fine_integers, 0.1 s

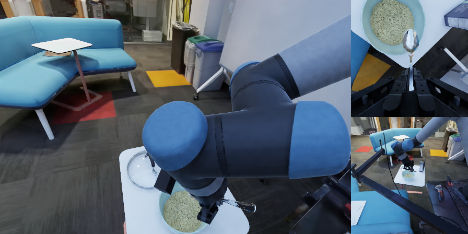R 332 407 170, -5 -51 -86, 56 -73 39, 7. Camera 228 639 543, 65 -49 -59, -53 -84 11
33175,40685,16988,25237,7621,-2759,728

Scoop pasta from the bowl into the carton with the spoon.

33371,40679,16492,24604,7873,-3422,47
